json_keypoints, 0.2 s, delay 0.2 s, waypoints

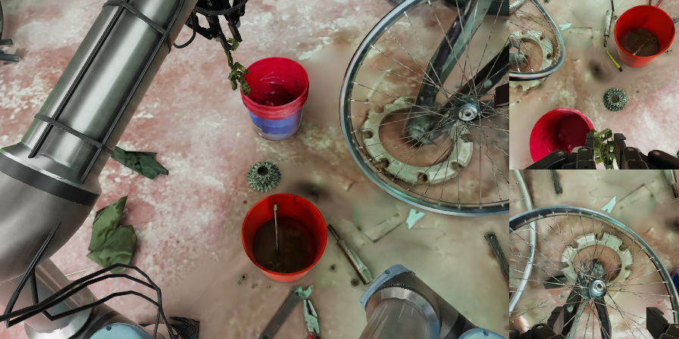R 373 -377 432, 48 -2 -88, 3 100 -1, 88. L 560 112 430, -8 -24 -97, -62 77 -14, 25. Camera 5 15 882, 49 8 -87, 2 -100 -8
{"right": {"points": [315.3, -374.4, 537.1, 371.4, -430.4, 432.2, 374.7, -322.9, 431.7]}, "left": {"points": [569.0, 140.9, 546.5, 545.8, 129.1, 427.3, 573.5, 94.6, 433.7]}}

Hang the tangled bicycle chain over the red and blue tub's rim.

{"left": {"points": [695.5, 112.0, 529.2, 673.7, 58.5, 423.6, 692.1, 50.8, 425.6]}}
